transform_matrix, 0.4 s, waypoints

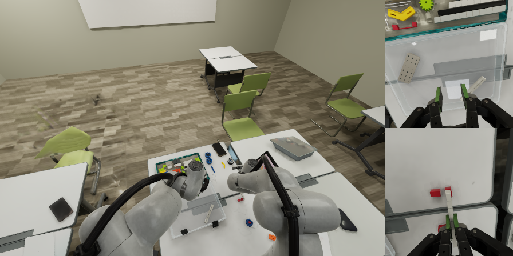R 439 -304 50, 0 0 -100, 34 -94 0, 8. L 352 9 131, 0 0 -100, 34 -94 0, 39. Camera -55 5 1137, 70 4 -71, 7 -100 1
right matrix: 0.941 0.339 -0.002 0.439 0.339 -0.941 -0.005 -0.304 -0.004 0.004 -1.000 0.050; gripper: 0.008
left matrix: 0.940 0.342 -0.003 0.352 0.342 -0.940 -0.002 0.009 -0.004 0.001 -1.000 0.131; gripper: 0.039

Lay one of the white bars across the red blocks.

right matrix: 0.941 0.340 0.002 0.440 0.340 -0.941 -0.002 -0.304 0.001 0.003 -1.000 0.039; gripper: 0.000
left matrix: 0.940 0.342 -0.003 0.353 0.342 -0.940 -0.003 0.009 -0.004 0.001 -1.000 0.131
